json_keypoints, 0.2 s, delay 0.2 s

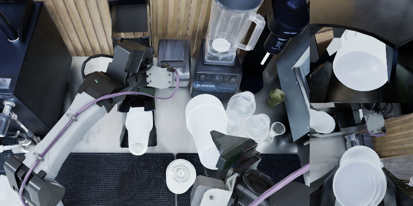R 143 -89 463, 62 71 -33, 63 -20 75, 56. L 458 93 287, 73 -26 -63, -66 -4 -75, 87. Camera -3 4 948, 45 3 -89, 3 -100 -2
{"right": {"points": [68.8, -175.0, 502.8, 119.3, -81.8, 434.9, 167.0, -97.2, 491.7]}, "left": {"points": [370.0, 125.0, 363.1, 422.1, 91.1, 247.3, 493.0, 95.5, 327.4]}}

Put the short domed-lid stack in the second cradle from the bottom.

{"right": {"points": [68.8, -175.0, 502.7, 132.4, -86.1, 450.3, 154.2, -93.2, 476.3]}, "left": {"points": [376.1, 126.8, 360.7, 427.2, 89.9, 245.5, 498.4, 94.8, 325.2]}}
